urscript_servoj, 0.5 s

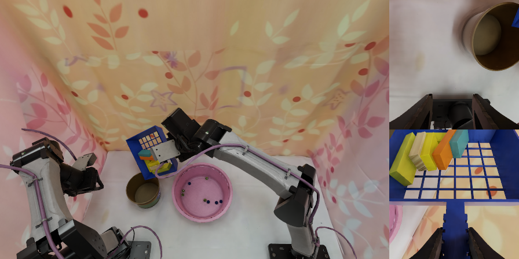R joints 58 117 123 -58 8 -70, 300 122 282, 45 44 -78, 67 42 62, 20. L joints 37 72 72 -91 13 28, 167 389 221, 12 -19 -97, 15 -97 21, 35. Camera -83 23 859, 62 4 -79, 2 -100 -3
servoj([1.0081, 2.0427, 2.1504, -1.0116, 0.1436, -1.2162]) # right
rq_move(198) # right
servoj([0.6502, 1.2522, 1.2490, -1.5817, 0.2307, 0.4897]) # left
rq_move(155) # left

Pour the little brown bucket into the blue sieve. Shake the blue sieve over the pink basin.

servoj([1.0817, 2.0369, 2.1640, -0.9947, 0.3039, -1.3225]) # right
rq_move(255) # right
rq_move(152) # left
